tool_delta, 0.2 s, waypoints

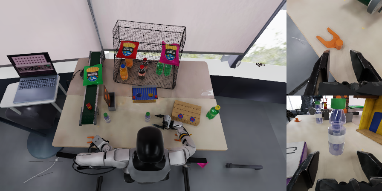R 104 1088 444, -95 14 28, 29 -1 96, 65. L -286 1086 292, -61 59 53, 64 -2 77, 34. Camera 1126, 2 86 51, 100 -2 0

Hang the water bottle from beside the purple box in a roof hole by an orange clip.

R500500503500500500501 L500500500500500500501
